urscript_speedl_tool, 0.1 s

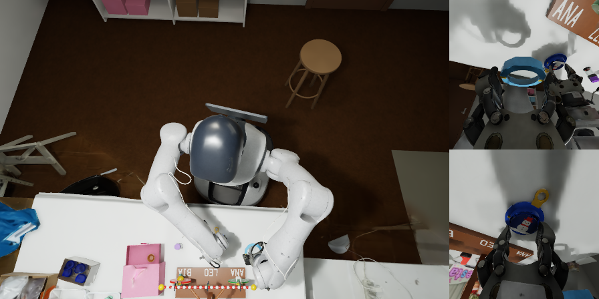R -35 1306 -44, 2 100 3, 79 -3 61, 56. L 130 1206 -82, -10 97 21, -93 -2 -36, 86. Camera 1340, 0 95 32, 100 0 0

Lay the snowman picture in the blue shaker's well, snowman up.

speedl(in_tool([0.000, -0.005, -0.002, 0.05, -0.01, 0.00]), a=5) # right
rq_move(108) # right
speedl(in_tool([0.000, 0.000, 0.000, 0.00, 0.00, 0.00]), a=5) # left
rq_move(156) # left
